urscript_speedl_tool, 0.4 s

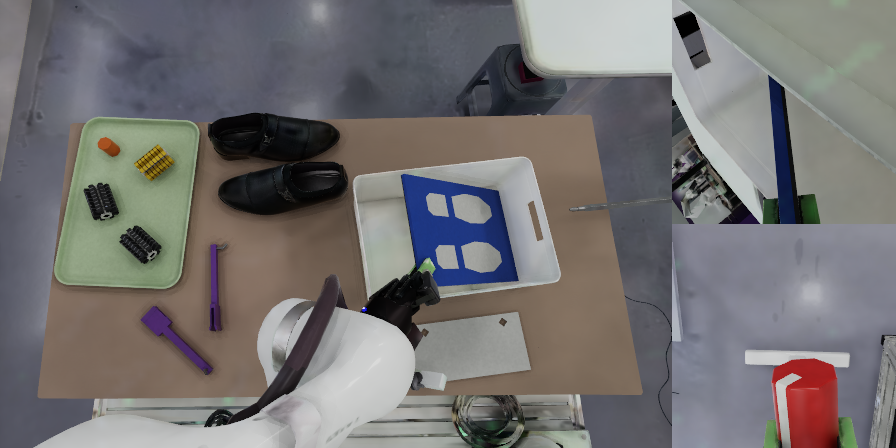R 835 740 246, -5 100 0, 10 0 -99, 29. L 147 671 84, 57 49 66, -60 80 -7, 9. Camera 847, 0 97 23, 100 0 0

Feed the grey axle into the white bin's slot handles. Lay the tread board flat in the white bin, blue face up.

speedl(in_tool([0.000, 0.000, 0.000, 0.00, 0.00, 0.00]), a=5) # right
rq_move(255) # right
speedl(in_tool([0.000, 0.000, 0.001, 0.00, 0.00, 0.00]), a=5) # left
rq_move(174) # left
